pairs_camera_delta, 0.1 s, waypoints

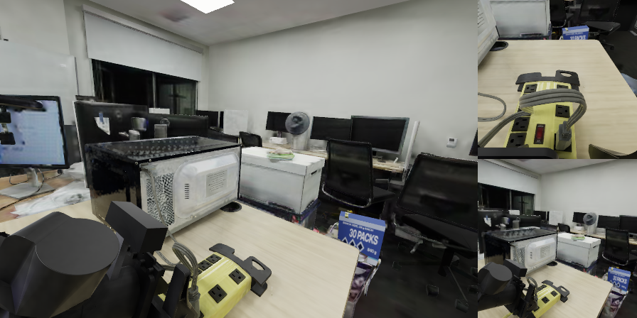R -99 225 311, 56 24 79, 78 18 -60, 74. Camera 377, 6 -97 -22

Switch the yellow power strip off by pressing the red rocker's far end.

position x=+29 y=+5 z=+23 rotation rx=+0.4 ry=+2.1 rz=-0.8
